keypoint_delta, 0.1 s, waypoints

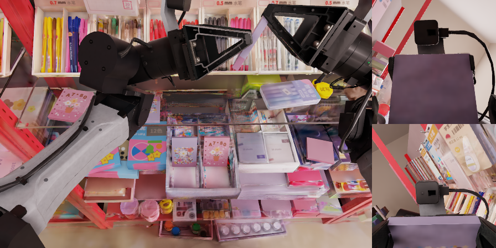R 119 187 308, -88 -24 41, 23 54 81, 73. L 80 216 300, 94 -34 -4, -23 -53 -82, 97. Camera 712, 1 82 58, 100 -1 0

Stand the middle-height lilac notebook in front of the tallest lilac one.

R500501500501502506498496495 L498502500499499496501501504
